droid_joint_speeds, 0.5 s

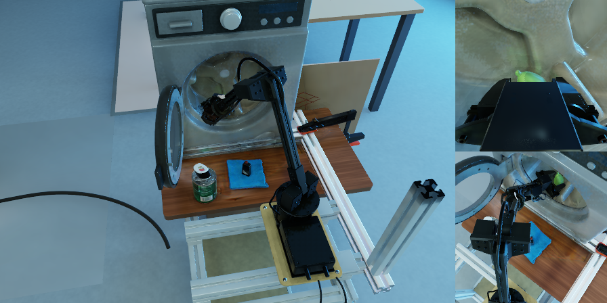R joints 33 27 24 75 -47 -38, 400 122 125, 87 -29 -40, -34 -94 -5, 43. Camera -459 236 806, 69 -11 -72, -16 -99 0

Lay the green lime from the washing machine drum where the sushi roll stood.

[0.01, 0.02, -0.09, 0.14, -0.03, -0.08, 0.15]
